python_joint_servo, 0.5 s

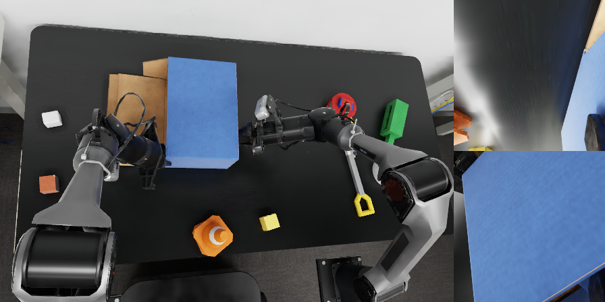R joints 13 126 -68 81 57 -91, 369 -37 85, 3 86 -50, 68 -38 -62, 0. L joints -9 114 -63 -45 52 -63, 326 125 72, -5 -53 -85, 99 -12 1, 3. Camera 163 197 850, 22 -27 -94, -12 -96 25
right.servo_j([0.225, 2.202, -1.194, 1.413, 0.992, -1.584])
right.gripper.move(0.000)
left.servo_j([-0.154, 1.982, -1.095, -0.788, 0.911, -1.097])
left.gripper.move(0.003)

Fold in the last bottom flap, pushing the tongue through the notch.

right.servo_j([0.151, 2.203, -1.192, 1.360, 0.984, -1.598])
left.servo_j([-0.179, 1.988, -1.105, -0.805, 0.908, -1.081])
left.gripper.move(0.000)
